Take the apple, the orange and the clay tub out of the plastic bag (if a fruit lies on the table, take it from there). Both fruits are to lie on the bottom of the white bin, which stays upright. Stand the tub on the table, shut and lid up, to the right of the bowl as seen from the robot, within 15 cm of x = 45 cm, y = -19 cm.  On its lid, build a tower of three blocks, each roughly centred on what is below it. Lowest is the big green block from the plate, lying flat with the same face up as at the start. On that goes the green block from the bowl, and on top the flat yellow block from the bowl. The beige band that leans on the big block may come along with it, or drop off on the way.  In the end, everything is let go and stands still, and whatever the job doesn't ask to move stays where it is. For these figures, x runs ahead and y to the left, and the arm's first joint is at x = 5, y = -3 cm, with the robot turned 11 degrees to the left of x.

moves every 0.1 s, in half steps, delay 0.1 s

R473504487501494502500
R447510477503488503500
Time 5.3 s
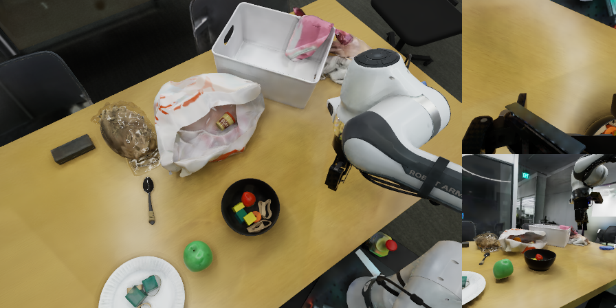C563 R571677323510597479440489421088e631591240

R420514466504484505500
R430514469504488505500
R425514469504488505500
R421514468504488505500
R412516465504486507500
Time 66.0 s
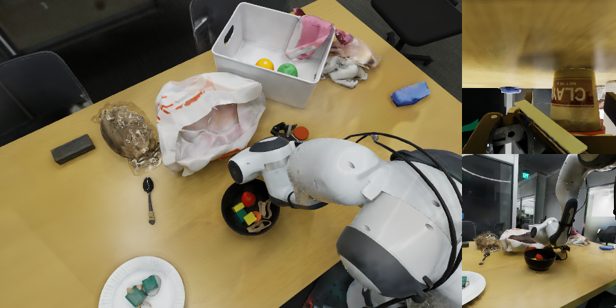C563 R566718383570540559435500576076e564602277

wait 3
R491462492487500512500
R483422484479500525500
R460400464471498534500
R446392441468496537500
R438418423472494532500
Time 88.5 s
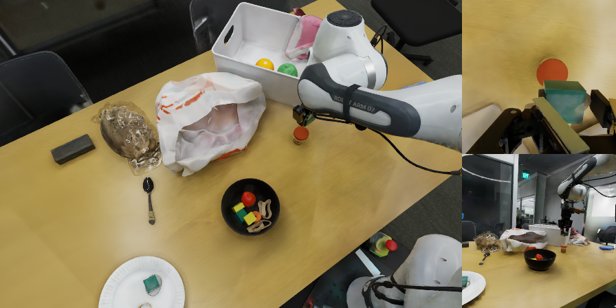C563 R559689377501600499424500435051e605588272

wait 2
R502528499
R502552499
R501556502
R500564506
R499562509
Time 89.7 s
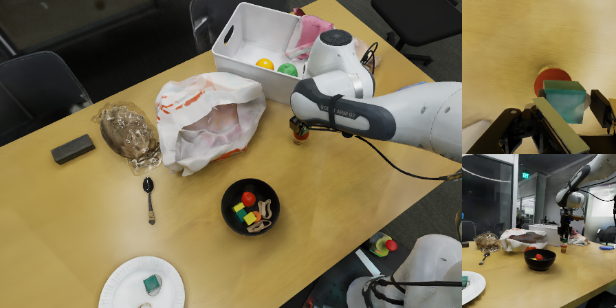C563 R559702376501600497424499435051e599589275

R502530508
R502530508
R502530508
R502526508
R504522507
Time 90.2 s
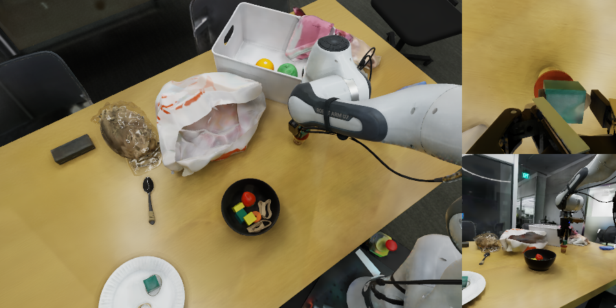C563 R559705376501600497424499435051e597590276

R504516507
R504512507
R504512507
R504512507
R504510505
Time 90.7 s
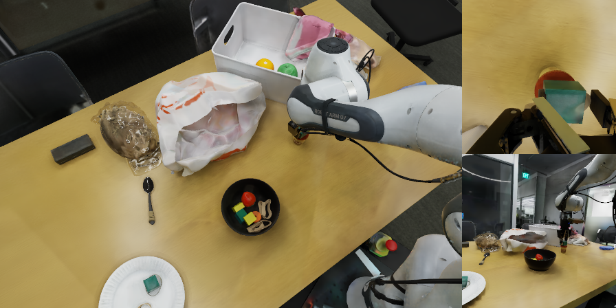C563 R559707377501600498424499435051e596590277

R503508503
R501504502
R502504499
R501504497
R501504497
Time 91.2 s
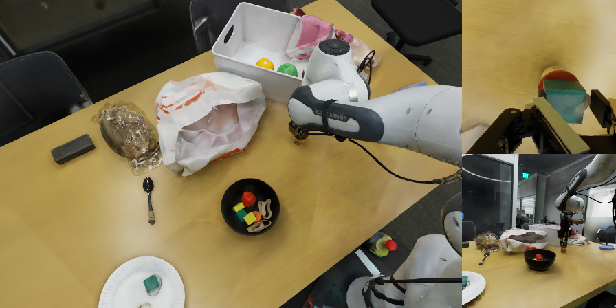C563 R559707377500600499424499435051e596590277

R499504498
R499504498
hold
hold
hold
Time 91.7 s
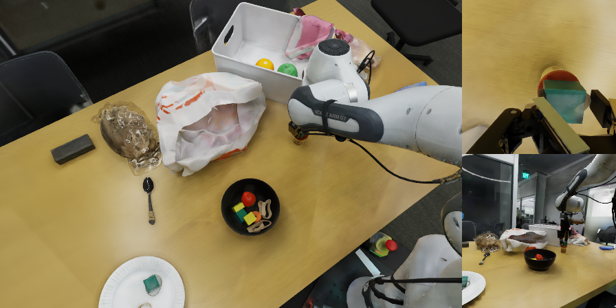C563 R559707377500600499424499435051e596590277

hold
R502502499497500499518
R502502499497500499518
R502502499497500499518
R500500500500500500512
R496492501
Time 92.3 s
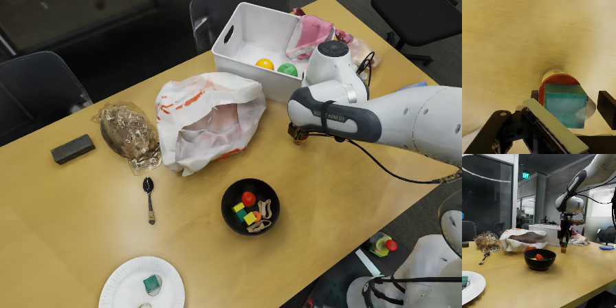C563 R560709377501600498424500435067e595590277

R494488502
R494488502
R494488502
R496488501
R496490499
R497494499
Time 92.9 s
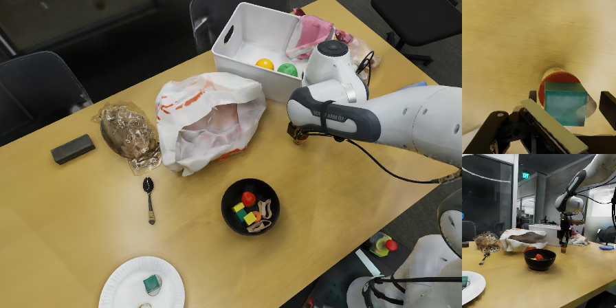C563 R560708377501600499424500435069e595590277

hold
hold
R501502496
R501502496
R501502496
R501502496
R501502496
R501502497
R501502497
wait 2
R501456497
R499412498
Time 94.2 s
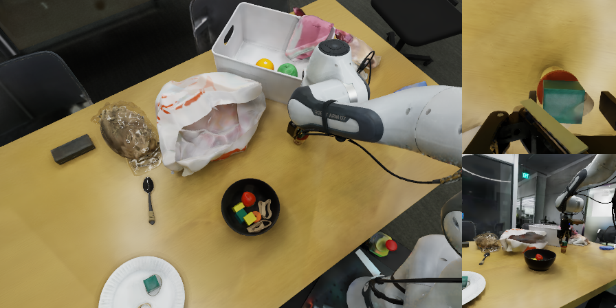C563 R559708377500600499424499435069e597590276

R479394473498502501500
R459394448
R446428429499506503479
R443460419501508502479
R448488420501508502481
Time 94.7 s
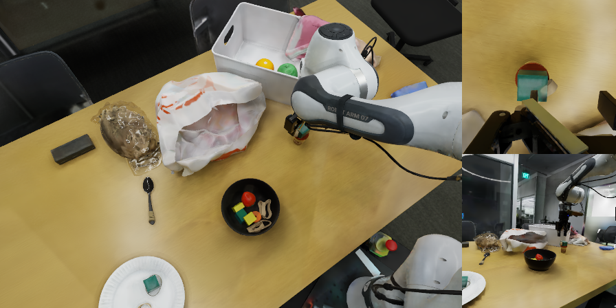C563 R552693370498600497424496435062e605588272

R452502419500508500491
R452506421501508502500
R451504423501508502500
R450502426501508502500
R448502426503508503500
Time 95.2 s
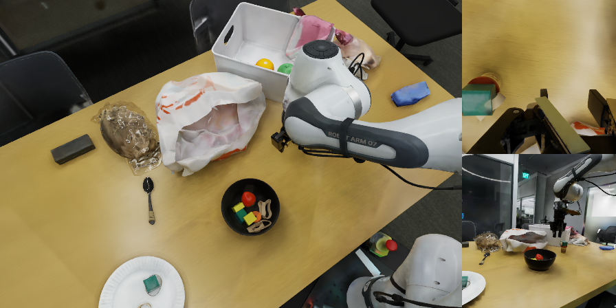C563 R542693355497600494423494437047e611587267

R448502428503508503500
R446504429504508505500
R445504429504508505500
R445504429502508506500
R442506428502508506500
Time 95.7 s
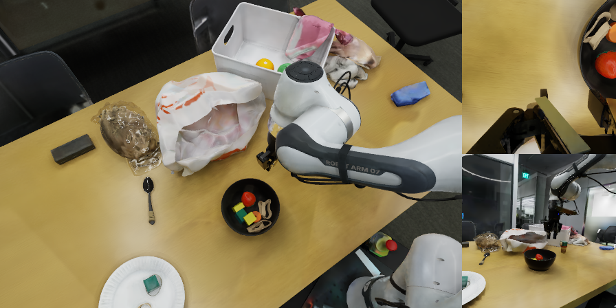C563 R531693340495600493422492438047e614587264

R440506429500510506500
R438506427500510508500
R438516429499510509500
R440526429499510509500
R444532436498510507500
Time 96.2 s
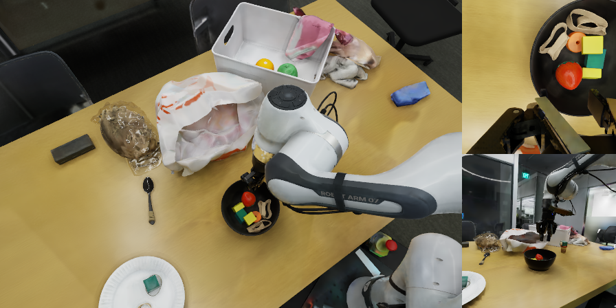C563 R521694326493600493421491440047e615587263

R459528454500510506500
R467534468499510504500
R473538479499510504500
R474542485499510504500
R476540489499508504500
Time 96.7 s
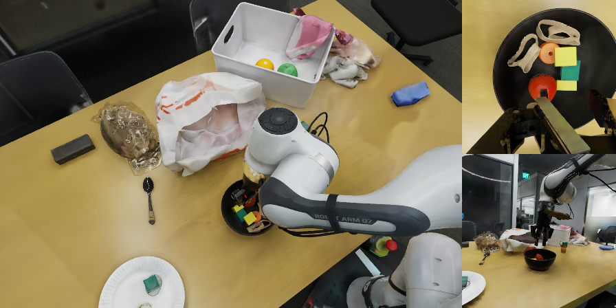C563 R515699317491599492420488441047e613587262

R478536490499508503500
R479532492499508503500
R479528494499508503500
R480526496501508502500
R480526496501506502500
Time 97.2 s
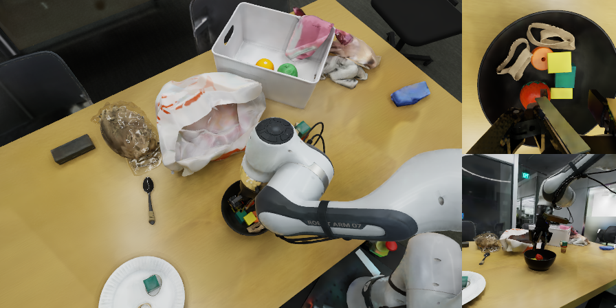C563 R513703314490599492420487442047e611587263

R482524495501506502500
R482520497501506502500
R485516500501508502500
R488512502501508502500
R489510504501506502500
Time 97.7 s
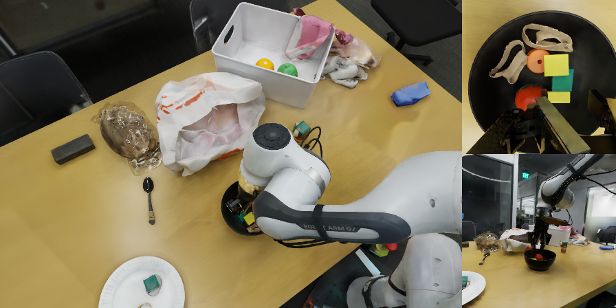C563 R512706313490599492419487442047e609587263

R489510504501506502500
R489508504501506502500
R490508503
R494506502
R496504501
